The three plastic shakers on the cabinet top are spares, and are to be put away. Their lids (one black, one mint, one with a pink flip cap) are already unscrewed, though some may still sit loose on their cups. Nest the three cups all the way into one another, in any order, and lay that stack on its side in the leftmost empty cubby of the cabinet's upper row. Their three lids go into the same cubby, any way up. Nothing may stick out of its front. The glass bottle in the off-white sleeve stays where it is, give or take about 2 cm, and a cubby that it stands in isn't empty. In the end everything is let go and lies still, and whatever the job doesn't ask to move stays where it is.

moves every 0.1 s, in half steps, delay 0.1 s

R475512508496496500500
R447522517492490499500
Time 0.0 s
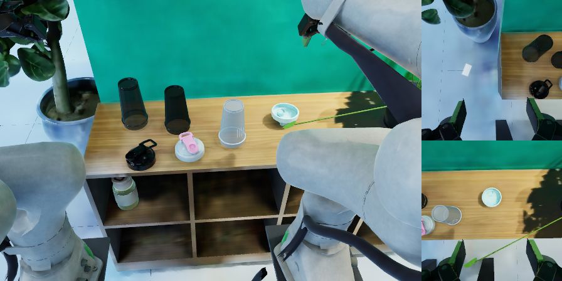C544 R570607452498588548600498509087e567562301 L389604437495586550599499511088e420564288

R422532526490486499500
R407536533488484499500
R401536538488486499500
R427524531492492501500
R429520531492492503500
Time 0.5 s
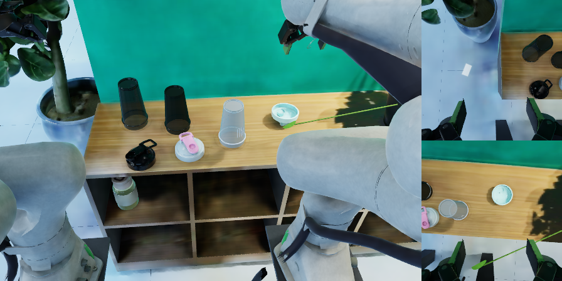C544 R558614455496591542598496518087e570556307 L389604437495586550599499511088e420564288

R425520533492492503500
R413524534490490503500
R424518529492492503500
R423522531492492501500
R419526534492494501500
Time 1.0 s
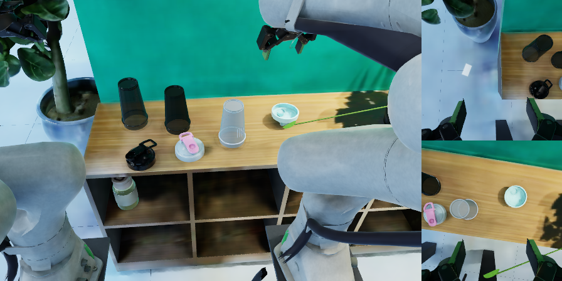C544 R546620459494593537596496526087e571549317 L389604437495586550599499511088e420564288

R409530535490492501500
R422524529492494503500
R421526532492494503500
R419528532492496503500
R411532533492496503500
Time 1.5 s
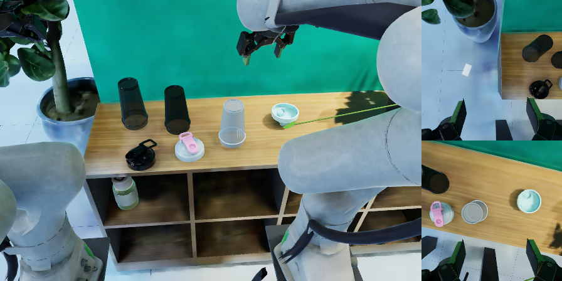C544 R532627463494595531594495533087e569542330 L389604437495586550599499511088e420564288

R424526527492496503500
R418526530492496503500
R414524530492496503500
R405526533494496503500
R418520528494498505500
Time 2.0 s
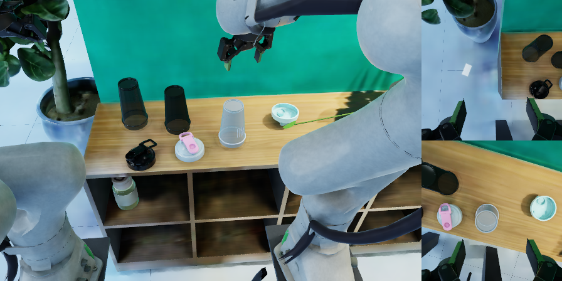C544 R519633467494596527592495538087e565538342 L389604437495586550599499511088e420564288

R414520528494498505500
R412518530494498503500
R403516531494498503500
R416512528494500503500
R414514530494498503500
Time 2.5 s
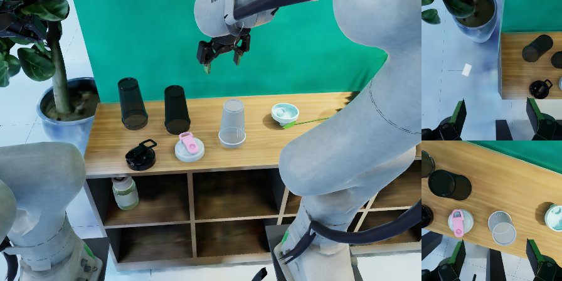C544 R506637470493597524591496541087e561536353 L389604437495586550599499511088e420564288

R413514532
R405514535494498501500
R420510530
R421516532496498498500
R423524533496496496500
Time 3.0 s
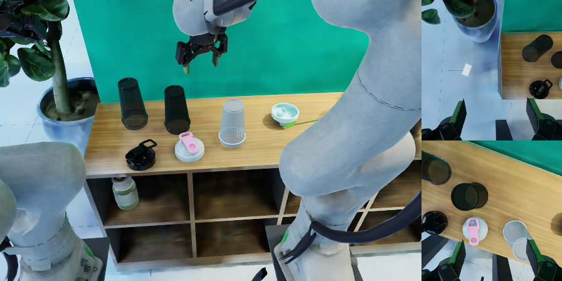C544 R491641474491598520590499544087e556536366 L389604437495586550599499511088e420564288

R419526532494496497500
R430524529494498497500
R442528526494498497500
R456530522496498496500
R466530519496498496500
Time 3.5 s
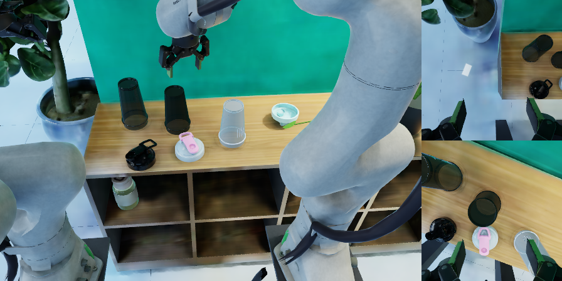C544 R479646478491598516588500547087e551538378 L389604437495586550599499511088e420564288

R471526515
R475520514498500496500
R477514512
R479510512500500498500
R481510512
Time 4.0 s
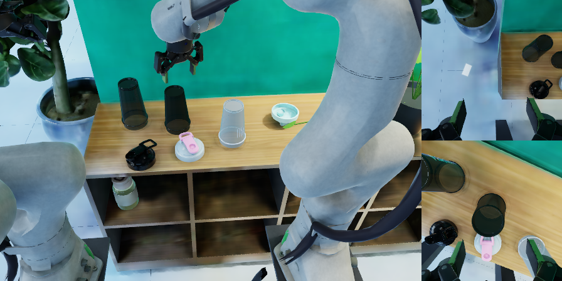C544 R475652479492599513587501549087e548540384 L389604437495586550599499511088e420564288

R481510512
R481510512500500498500
R483506512
R487502509
R491498509
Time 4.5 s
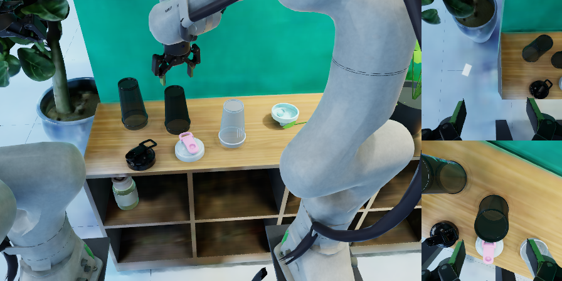C544 R473655480492599512587501550087e547541387 L389604437495586550599499511088e420564288

R493496507
R493494507
R493494507
R494496505
R496498502
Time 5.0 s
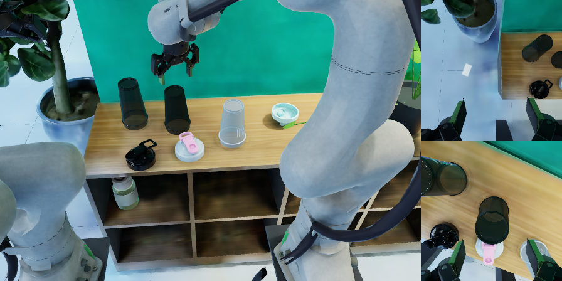C544 R472654481492599513587501550087e547542388 L389604437495586550599499511088e420564288

hold
hold
hold
hold
hold
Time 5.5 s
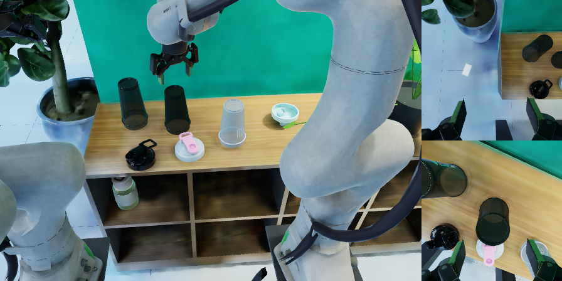C544 R472654481492599513587500549087e546542388 L389604437495586550599499511088e420564288

hold
R496524500
R492548501498500498500
R490548501
R488554505
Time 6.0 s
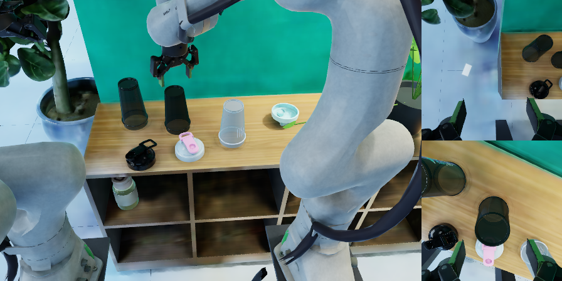C544 R472657480494599512587500549087e546543390 L389604437495586550599499511088e420564288

R489550509
R491544511
R493538511
R495532509
R497526508
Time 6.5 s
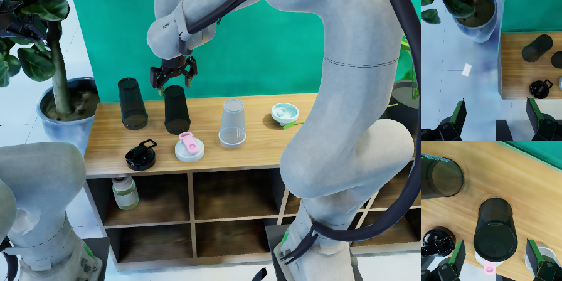C544 R471666480494599510587500549087e544545395 L389604437495586550599499511088e420564288

R499524508
R499516508
R501516508
R501516508
R501518506
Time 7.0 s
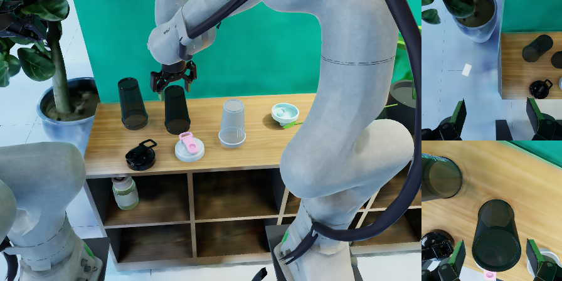C544 R471670481494599510587500549087e543547397 L389604437495586550599499511088e420564288

R501516506
R501512506
R501508506
R501504506
R501502506
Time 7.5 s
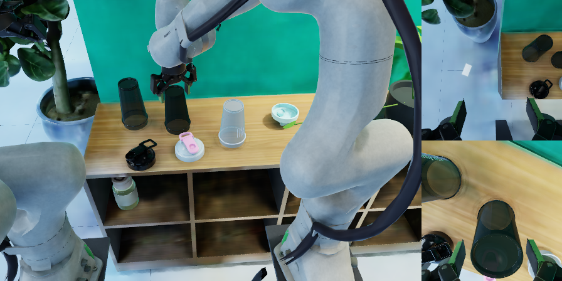C544 R470672481494599510587500549087e542547398 L389604437495586550599499511088e420564288

R502502504502500502460
R504502500502500500460
R504502498502500500460
R504502496500500500460
R504502496500500500460
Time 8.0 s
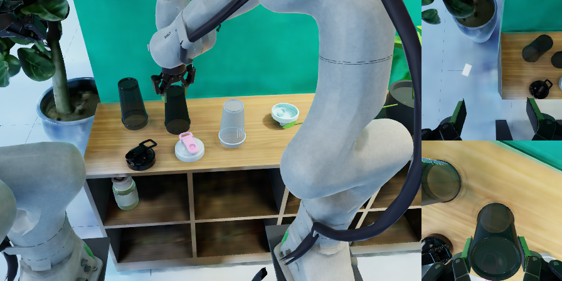C544 R470672482493599512587500549065e542547398 L389604437495586550599499511088e420564288

R504502496500500500460
R504502496500500500460
R503502494
R503502494
R503502494
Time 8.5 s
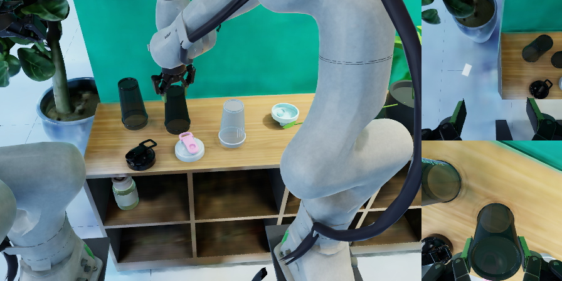C544 R470672482493599512587500549065e542547398 L389604437495586550599499511088e420564288

R503502494
R503502494
R503502494
R503502494
R504502496
R504502496
R504502496
R504502496
R504502496
R502502496
R502502496
R502502498
R502502498
R502502498
R502502498
R502502498
R502502498
R502502498
R502478498
R502454498
R508414495
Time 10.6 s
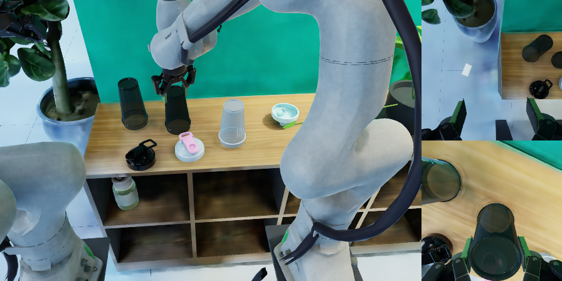C544 R471672481494599512587499549065e543546396 L389604437495586550599499511088e420564288

R506374499
R512338499
R518316496503498506490
R510354501501496506490
R524362498501494508490
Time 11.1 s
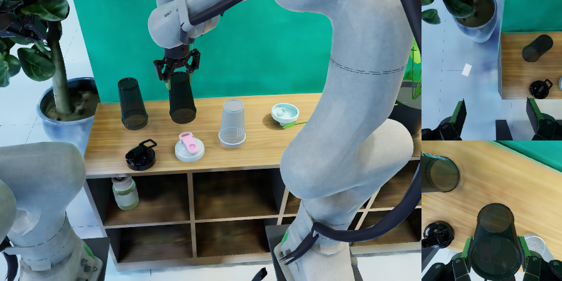C544 R477651479498599512588497547065e547541386 L389604437495586550599499511088e420564288

R536370495501494508490
R561372488501494508490
R580368480501496508490
R586382474503496508490
R584398472503494508490
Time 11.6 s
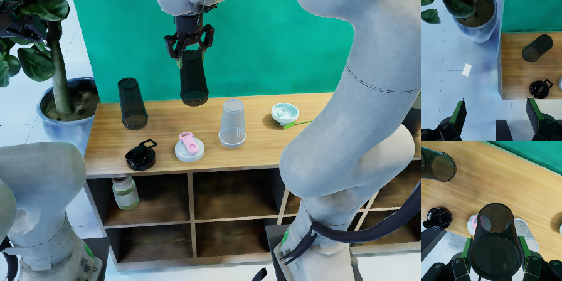C544 R487635476498599511588497546065e553537373 L389604437495586550599499511088e420564288

R576412471503494510490
R546436482503494510490
R547456484503494510490
R553472483503492510490
R553478485503492508490
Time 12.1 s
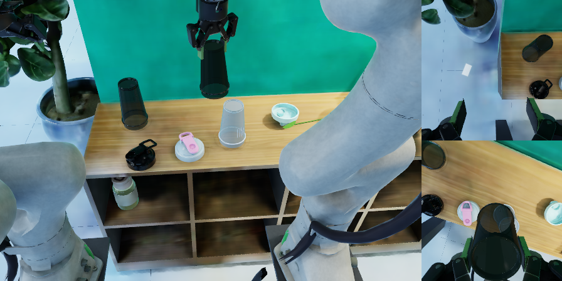C544 R503626470498599511589497546065e559536359 L389604437495586550599499511088e420564288

R555480487503492510490
R547476491505494510490
R538474494505494510490
R528472499507494511490
R516476502507494511490
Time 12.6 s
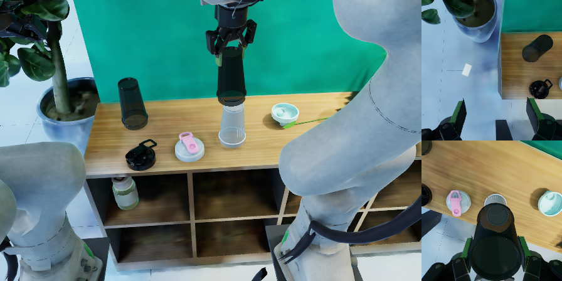C544 R514629466499600509589497546065e562536353 L389604437495586550599499511088e420564288

R509478507509494511490
R503480512509494511490
R499480514509494511490
R500478516509494509490
R500476516509494509490
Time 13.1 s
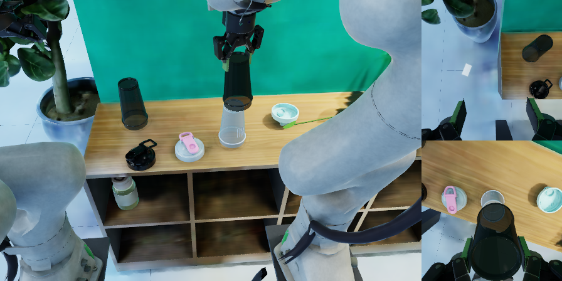C544 R519632464498600509589498545065e563536350 L389604437495586550599499511088e420564288

R498474516509492509490
R496470518509492511490
R492466521509494511490
R490464521509494509490
R488464521507494509490
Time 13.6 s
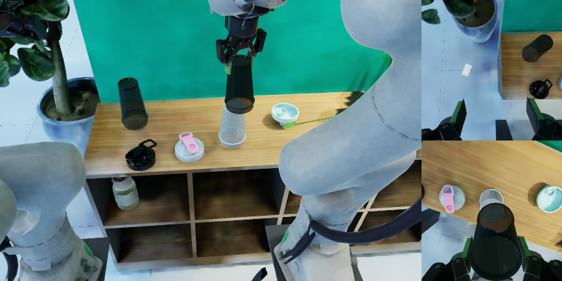C544 R520634463498600509589498545065e564537349 L389604437495586550599499511088e420564288

R488464521507494509490
R488464521507494509490
R490466519507494507490
R491472515505496506490
R493484509
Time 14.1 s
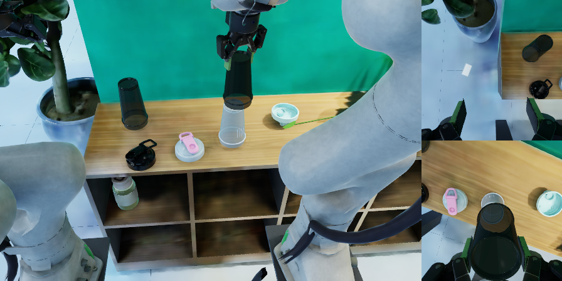C544 R519630465494599512588500547065e564537348 L389604437495586550599499511088e420564288

R494494505
hold
R498504498
R498506498
R500506500
R500504500
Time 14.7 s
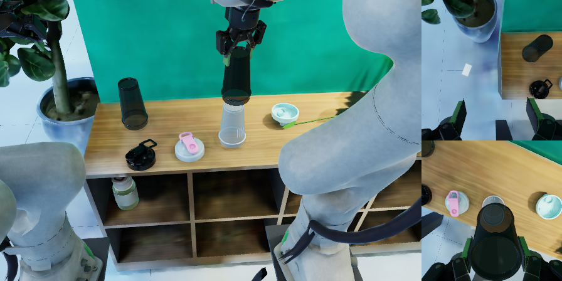C544 R519628466493599513588500548065e564537348 L389604437495586550599499511088e420564288

R500504500
R500504500
R500504500
hold
hold
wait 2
